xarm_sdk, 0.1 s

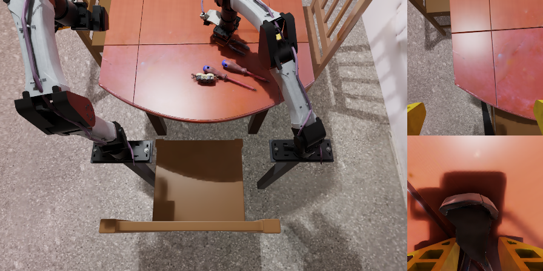R 469 -60 14, 11 5 -99, 86 -51 7, 33. L 279 348 301, 46 -2 -89, -3 -100 0, 94. Camera -259 9 866, 34 2 -94, 0 -100 -2
right.set_servo_cartesian([468.9, -59.5, 13.8, 176.0, -5.9, 59.7])
right.set_gripper_position(296)
left.set_servo_cartesian([278.7, 348.4, 300.7, -180.0, -27.4, -2.0])
left.set_gripper_position(850)

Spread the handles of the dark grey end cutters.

right.set_servo_cartesian([464.3, -62.9, 32.7, 175.4, -6.9, 60.2])
right.set_gripper_position(304)
